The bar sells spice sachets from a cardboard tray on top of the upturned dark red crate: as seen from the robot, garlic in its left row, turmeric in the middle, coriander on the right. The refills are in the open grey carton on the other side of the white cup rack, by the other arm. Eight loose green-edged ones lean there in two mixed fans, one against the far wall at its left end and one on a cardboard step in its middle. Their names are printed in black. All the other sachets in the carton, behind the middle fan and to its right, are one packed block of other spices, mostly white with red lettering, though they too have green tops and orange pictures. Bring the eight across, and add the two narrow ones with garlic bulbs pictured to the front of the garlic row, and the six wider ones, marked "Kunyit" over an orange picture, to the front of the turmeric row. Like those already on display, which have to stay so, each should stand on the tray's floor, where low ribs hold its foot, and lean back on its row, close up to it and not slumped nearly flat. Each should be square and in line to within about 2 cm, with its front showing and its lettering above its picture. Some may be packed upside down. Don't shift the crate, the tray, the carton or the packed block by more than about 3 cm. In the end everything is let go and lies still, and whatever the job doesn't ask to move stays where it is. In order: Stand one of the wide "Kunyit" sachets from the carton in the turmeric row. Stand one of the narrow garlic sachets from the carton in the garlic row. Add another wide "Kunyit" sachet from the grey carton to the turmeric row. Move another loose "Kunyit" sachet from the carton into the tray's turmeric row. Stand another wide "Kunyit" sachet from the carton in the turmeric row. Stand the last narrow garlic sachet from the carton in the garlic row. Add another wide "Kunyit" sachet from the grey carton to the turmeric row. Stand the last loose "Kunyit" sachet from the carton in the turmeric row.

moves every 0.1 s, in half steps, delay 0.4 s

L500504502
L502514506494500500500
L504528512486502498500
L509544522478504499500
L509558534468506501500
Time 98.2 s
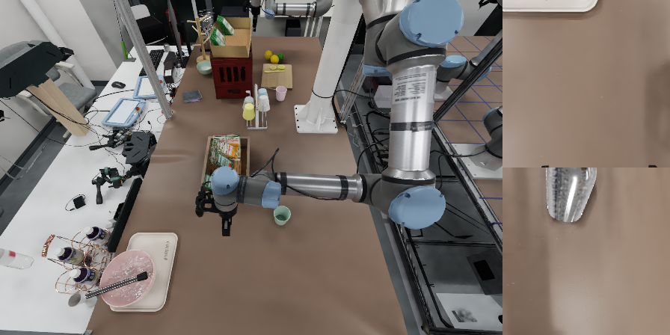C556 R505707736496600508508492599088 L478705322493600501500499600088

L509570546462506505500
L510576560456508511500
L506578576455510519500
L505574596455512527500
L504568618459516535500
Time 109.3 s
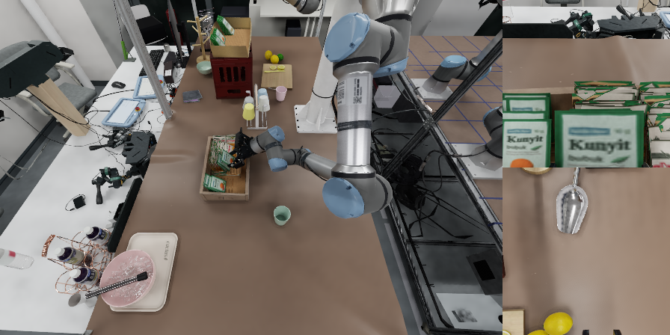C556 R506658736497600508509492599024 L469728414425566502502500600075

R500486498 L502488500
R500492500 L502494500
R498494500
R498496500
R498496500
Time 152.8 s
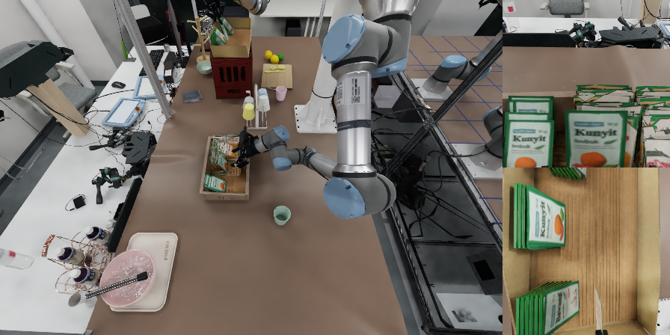C556 R457642596534594499594466498001 L472726414421561500500500600089

R500532500 L476516503
R500530500 L478516503
R498528500 L480514503
R498526500 L482514503
R498524500 L484512503
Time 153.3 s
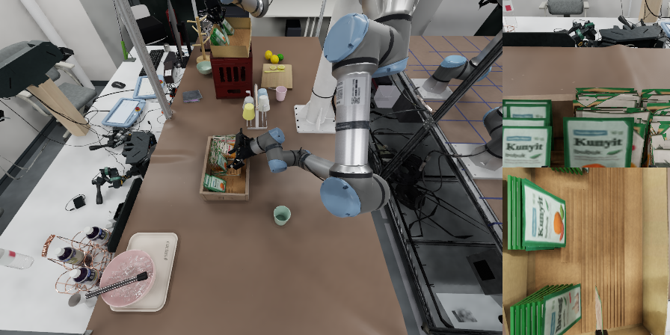C556 R458647596534594499594466498001 L466729414421561501501500600089

R500522500 L484512503
R500522500 L486510502
R500520500 L488508502
R500518500 L488508502
R500516500 L490506502
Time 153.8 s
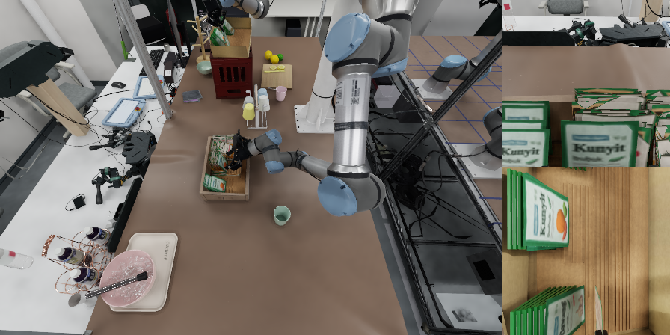C556 R457651596534594499594466498001 L464731414421561501501500600089

R500514500 L490506502
R500514500 L492506502
R500512500 L492506502
R500512500 L494506502
R500512500 L494504502
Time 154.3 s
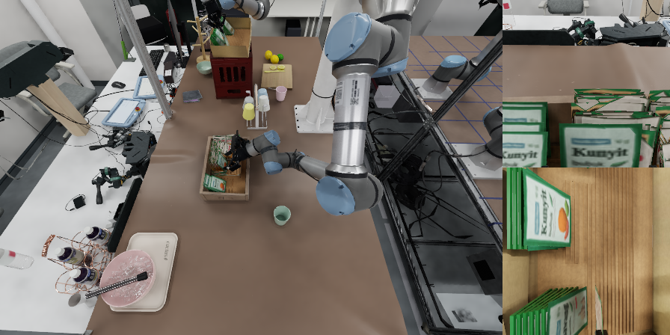C556 R457653596534594499594466498001 L462733414421561501501500600089

R500512500 L494504502
R500512502 L492504502
R500512502 L492504502
R500512502 L492504504
R500514500 L494504504
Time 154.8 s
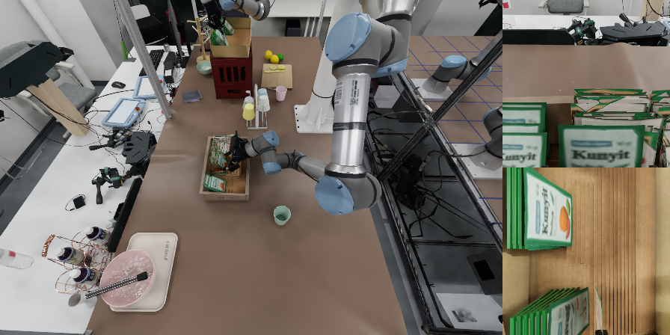C556 R457654596534594499594466498001 L461734414421561501501500600089

R500514500 L494504504
R500512500 L494504502
R500508500 L496502502
R500506500
R500506500
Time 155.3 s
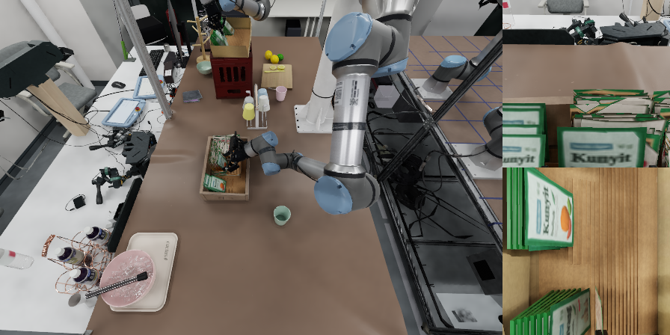C556 R457656596534594499594466498001 L460734414421561501501500600089

R500504500
R500504500
R500504500
R500504500
hold
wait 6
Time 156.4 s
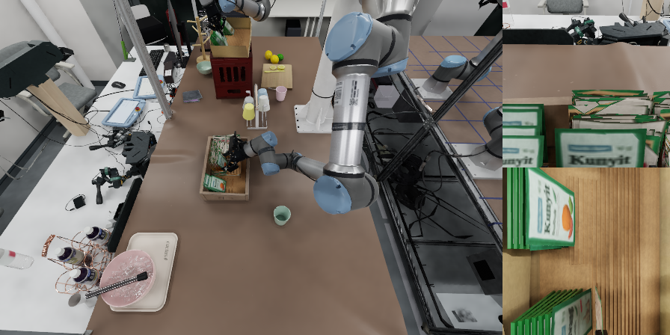C556 R457657596534594499594466498001 L459735414421561501501500600089

R502500502500500500524 L500500500500502500461
R502500500500500500524 L500500500500502500460
R502500500500500500524 L500500500500500500460
R500498500500500500524
R500498500500500500512 L500502498500500500473
L500502498500500500475
R496488500 L506494498500500498475
R492476500 L512488498500500498475
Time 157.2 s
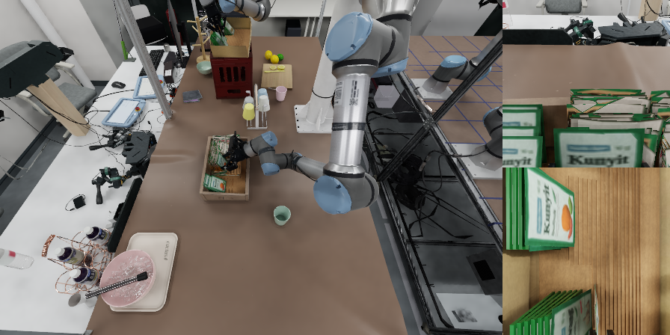C556 R457657596534594499594466498025 L459735415421561501501500600075

R488464500 L518480497
R486458500 L520476497
R488462500 L518470497
R490468500 L514464500
R494474500 L510460500
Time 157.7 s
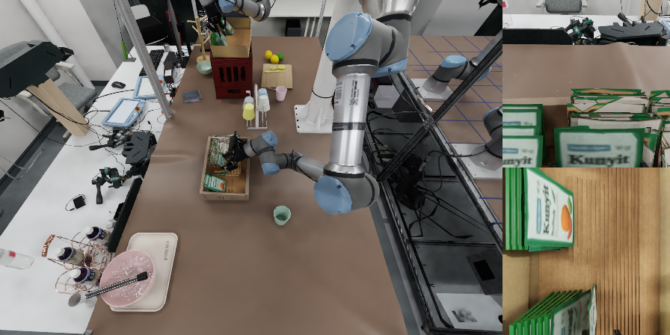C556 R457656596535594499594465497025 L460734415421562501501500600075

R496478500 L508456500
R498480500 L504452498
R498482500 L504452498
R498482500 L504454498
R498484502 L504462498
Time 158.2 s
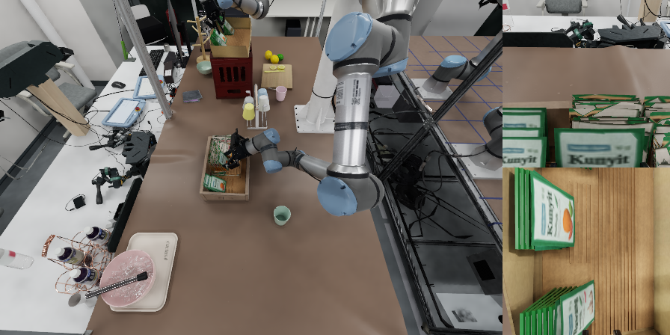C556 R455652596535594499594465497025 L462729414421562501501499600075

R498486502 L502464498
R498486502 L502468498
R498488500 L502468498
R498488500 L502470498
R498488500 L502472498
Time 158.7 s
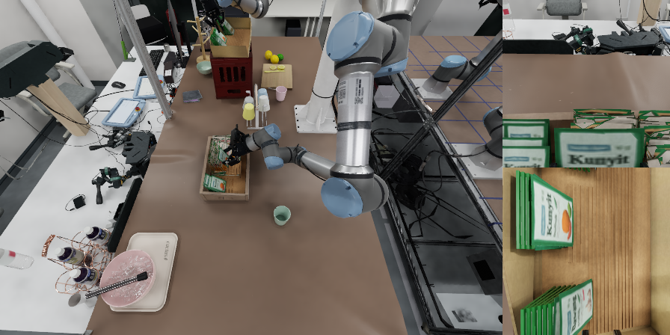C556 R455650596535594499594465497025 L463723414421562501501499600075

R498488500 L502474498
R498488500 L502478498
R498490502 L502480498
R498490502 L502482498
R498490502 L502482498
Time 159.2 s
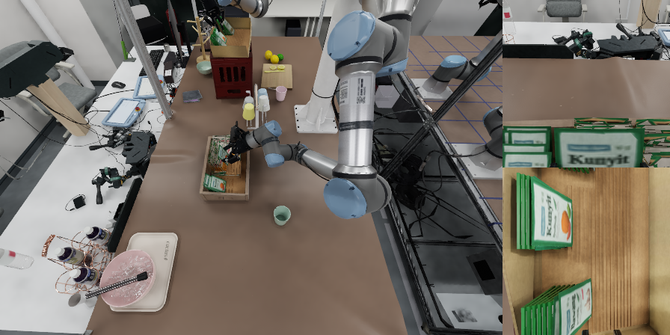C556 R455648596535594499594465497025 L463717414421562501501499600075

R498492500 L502484498
R498492500 L502486498
R498492500 L502488498
R498492500 L502490498
R498492500 L502490500
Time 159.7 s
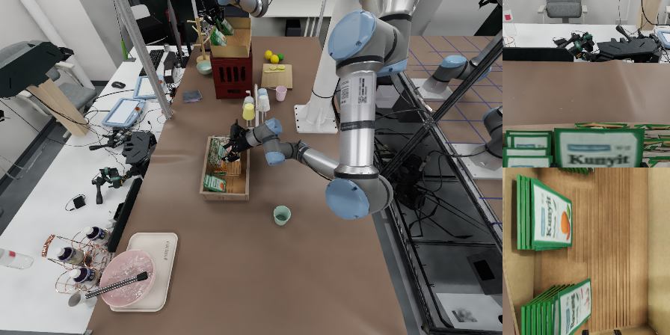C556 R455647596535594499594465497025 L463715414421562501501499600075

R498492502 L502490500
R498492502 L502490498
R500494502 L502492498
R500494500 L500492498
R500496500 L500492498
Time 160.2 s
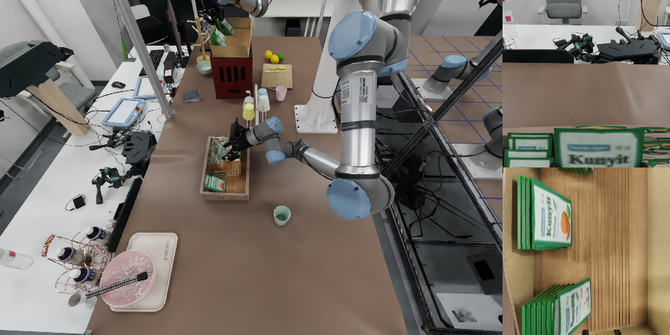C556 R455647596535594499594465497025 L463713414421562501501499600075

R500496500 L500492498
R500496500 L502492498
R498494500 L502492498
R498494500 L502492498
R500496500 L502494498
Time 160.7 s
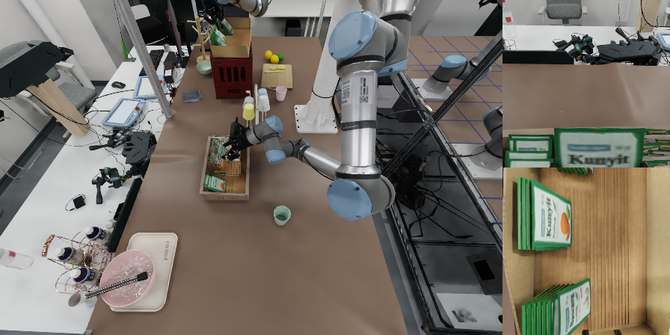C556 R455646596534594499594465497025 L463712414421562501501499600075

L500496498
hold
hold
hold
L498496514500500502490
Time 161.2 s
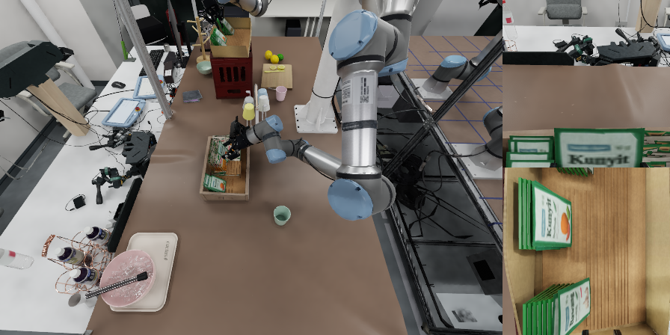C556 R455646596534594499594466498025 L463711414421562501501499600075

L490488552500504504490
L478472613500510508490
L468452683500516512490
L464426751501520518490
L473436713500518514490
L480410753501520518490
L488430688500514514490
L495400734503518518490
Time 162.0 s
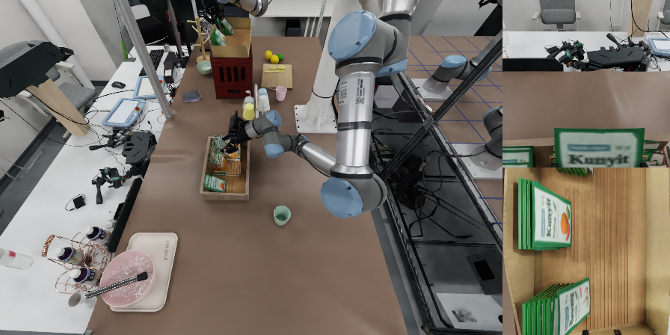C556 R455646596534594499594466498025 L460707429419559505506500600075

L507364776503520520490
L509382730503516516490
L522350757503518520490
L522384687502512514490
L535354709505514516490
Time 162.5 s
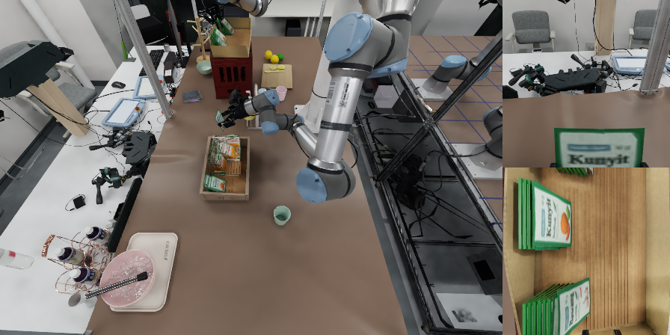C556 R455646596534594499594466498025 L457694464415552513515500599075

L545326721505514518490
L540356677504510514490
L548338679505510516490
L551338660505510516490
L551344644504508514490
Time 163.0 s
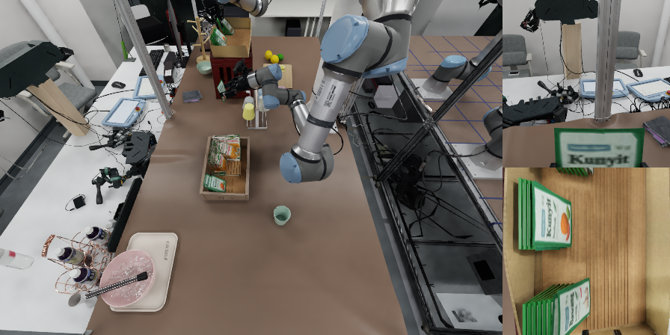C556 R455646596534594499594466498025 L460676495413545520522500597075

L542370613504508512490
L530410575502504508490
L519446543
L511472524
L506486512
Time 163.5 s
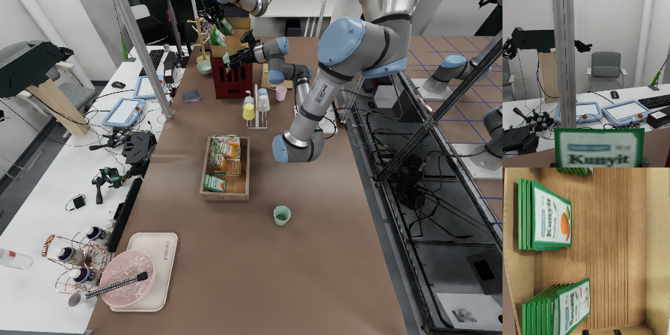C556 R455646596534594499594466498025 L467652522411537526528500596075

L504494506
L502496504
hold
hold
R500498490
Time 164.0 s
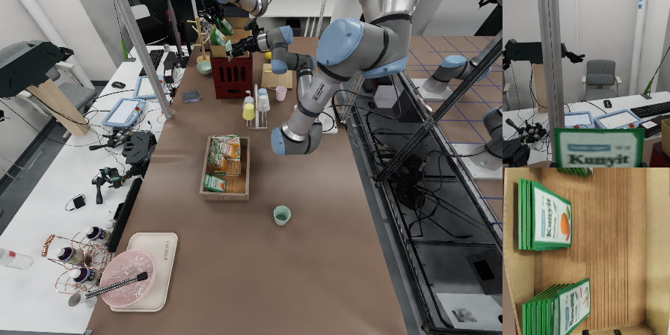C556 R455646596534594499594466498025 L469643529410534527529500596075

R501494466504502502500
R504488428506506506500
R508480380508510512500
R515472335511514516500
R526462299511520520500
R537452271509522522500
R550446256505526524500
R542456309503520520500
